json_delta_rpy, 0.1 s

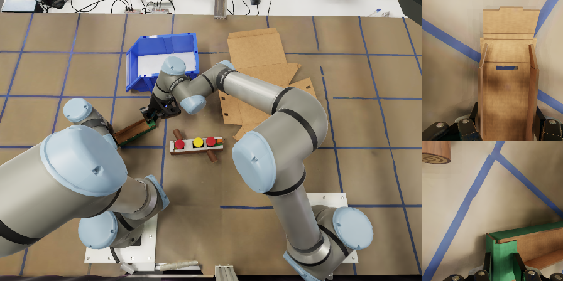R 421 295 34, -26 43 -86, -44 74 50, 27. L 333 445 12, 0 0 -100, 85 53 0, 56. Camera 28 52 959, 31 -1 -95, 0 -100 1

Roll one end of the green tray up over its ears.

{"right": {"position": {"x": -0.5, "y": 0.8, "z": -0.1}, "rotation": {"roll": -2.0, "pitch": -1.2, "yaw": 0.0}}}
